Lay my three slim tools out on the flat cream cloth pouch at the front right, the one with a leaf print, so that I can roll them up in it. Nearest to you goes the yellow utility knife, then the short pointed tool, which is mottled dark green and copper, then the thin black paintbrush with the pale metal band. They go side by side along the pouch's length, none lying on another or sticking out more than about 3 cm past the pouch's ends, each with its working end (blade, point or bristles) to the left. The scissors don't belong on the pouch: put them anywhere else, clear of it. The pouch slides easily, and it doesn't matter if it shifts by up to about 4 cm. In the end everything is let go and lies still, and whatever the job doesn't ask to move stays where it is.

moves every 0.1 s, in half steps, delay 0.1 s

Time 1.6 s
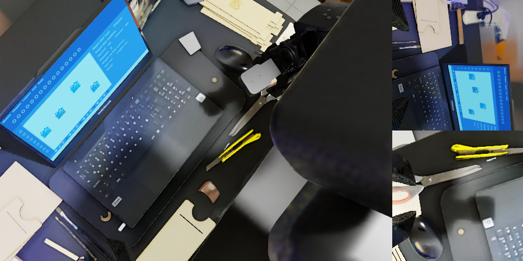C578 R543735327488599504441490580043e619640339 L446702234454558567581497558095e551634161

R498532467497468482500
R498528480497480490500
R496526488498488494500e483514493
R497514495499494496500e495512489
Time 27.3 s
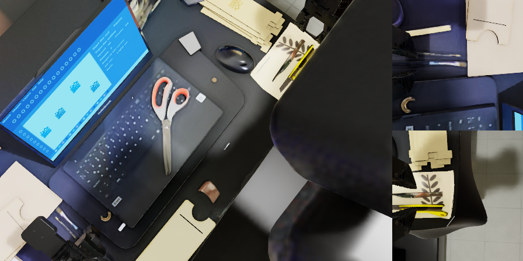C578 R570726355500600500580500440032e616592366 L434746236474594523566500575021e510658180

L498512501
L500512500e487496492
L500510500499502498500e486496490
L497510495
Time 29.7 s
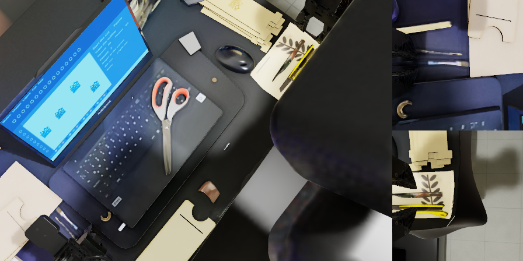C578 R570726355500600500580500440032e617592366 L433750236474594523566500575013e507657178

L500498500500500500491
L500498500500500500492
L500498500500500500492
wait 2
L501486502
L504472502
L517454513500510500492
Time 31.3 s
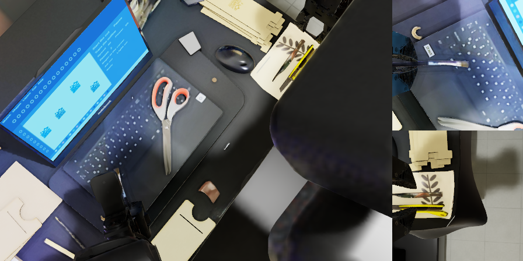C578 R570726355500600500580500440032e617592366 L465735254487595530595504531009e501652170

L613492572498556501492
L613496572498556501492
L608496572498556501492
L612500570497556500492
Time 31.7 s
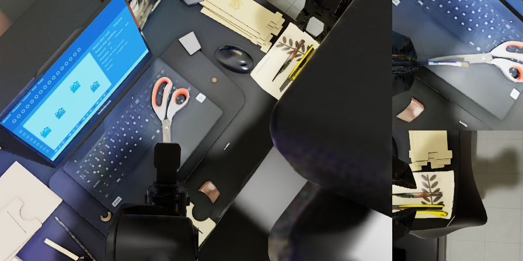C578 R570726355500600500580500440032e617592366 L489734268498595531600504492009e489652177

L610502574500556500492
L610506574500556497492
L607508571499556498492
L597512571502554499492
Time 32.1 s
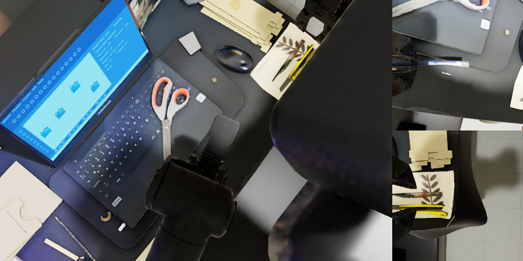C578 R570726355500600500580500440032e617592366 L513735281513595527589501455009e479654196

L595516567503552498492
L565524549502538499492
L547528538503528498492
L525534521503518500492
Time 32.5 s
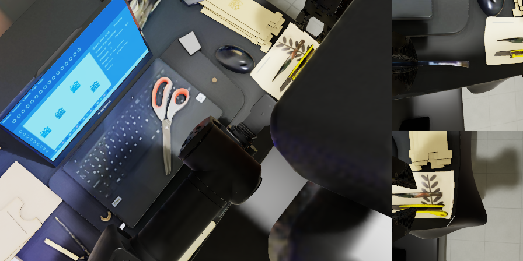C578 R570726355500600500580500440032e617592366 L531739292524594523571499429009e476654216

L518534514501512502492
L510534507
L502536506
L498530501
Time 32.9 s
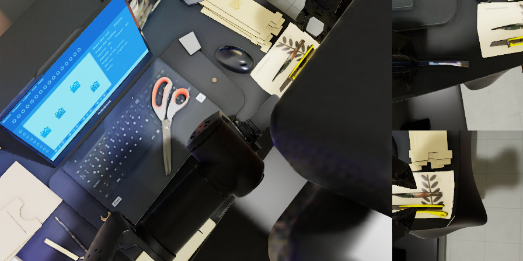C578 R570726355500600500580500440032e617592366 L534746295526594523566500424009e476654221

L502520499
L503510500500500500514
L503504500500500500508
L504502502500500500505
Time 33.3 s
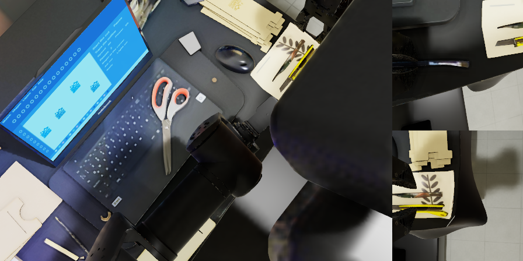C578 R570726355500600500580500440032e617592366 L534749295525594522566500425013e477654221

hold
hold
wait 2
R492504489 L496484498
R485508476500502500500 L492470496
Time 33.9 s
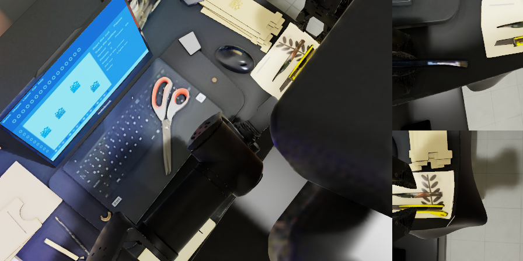C578 R570727355499600500580500440032e615592366 L535749295525594522566500425016e477654221

R474512450499504498500 L468452486500492500500
R467516433499504498500 L445444478498486501500
R452524409499504498500 L414446463498476504500
R448528392498506497500 L399450449496470505500
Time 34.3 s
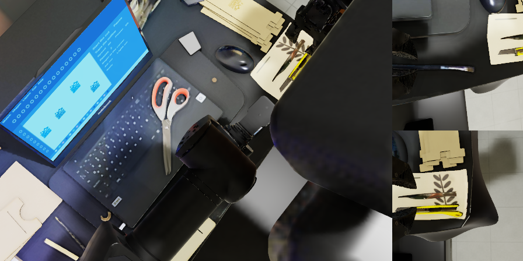C578 R563729346499600502576502435032e603596369 L526740291523595523571500429016e473652215

R439532377494504499500 L387460438496468505500
R437534378496506501500 L384462441498468504500
R439534377497508500500 L379466437498466504500
R436532373496508498500 L380466439499466506500
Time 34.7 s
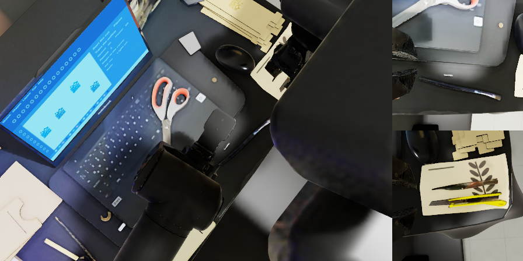C578 R551734325499600501572501430032e584612368 L504732279514596525585501447016e468647197

R437532378496508498500 L380466436499466506500
R440532385497508500500 L380466436501466504500
R453530403497506500500 L376466437502464506500
R462528419497506500500 L376468434502464506500
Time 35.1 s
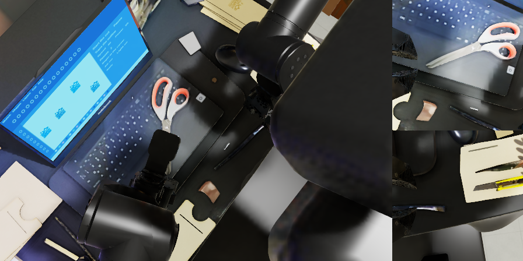C578 R539740304500600501567501426032e568629358 L479725267504596527595504469016e467640179

R476526449 L380468436502466503500
R486524466 L383470436502468503500
R497514485 L396480444502472506500
R501506492 L413488451501476504500e496454464
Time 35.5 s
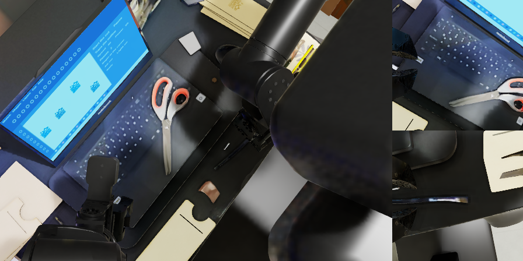C578 R534745295500600500566500424032e562635351 L456719256495595530599507492016e468630166

R503502498 L446500465501484502500e494466477
L455506475500490503500
L485508486
L494502495
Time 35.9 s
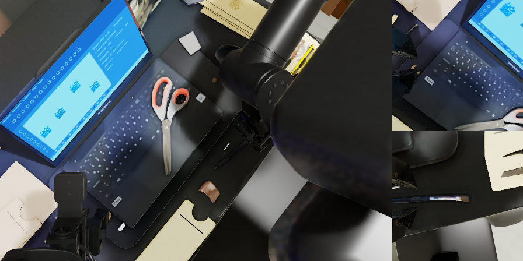C578 R534745295500600500566500424032e562635350 L445719250491595530600509502016e468625162

hold
hold
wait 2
R497504495
R494508492
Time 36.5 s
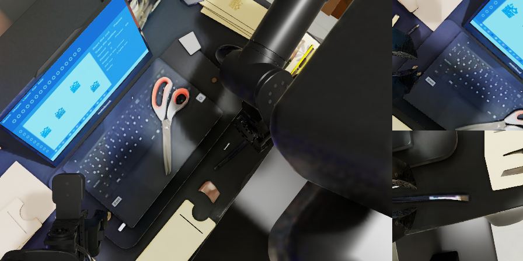C578 R534745294500600500566500424032e562636350 L445719249491595529600509503016e468625162

R495506493
R497508495
R498512497
R498508497
